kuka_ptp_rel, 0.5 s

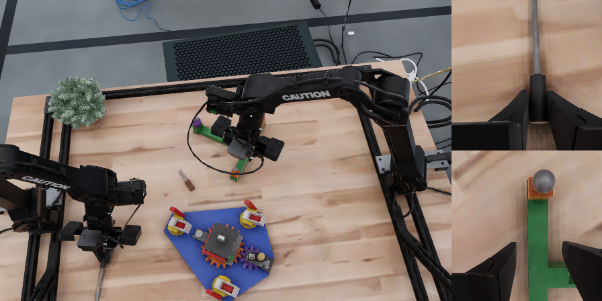R joints -20 121 90 -56 -14 -79, 114 -63 49, -20 13 -97, 53 85 0, 37. L joints 5 89 27 -39 42 109, -106 308 11, -68 12 -72, 17 98 0, 13. Camera -247 8 884, 41 -3 -91, -10 -99 -2

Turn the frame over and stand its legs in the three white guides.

R: PTP_REL {A1 0.18, A2 1.07, A3 -1.41, A4 2.64, A5 -0.22, A6 0.29}
R: GRIP(37.8)
L: GRIP(2.2)
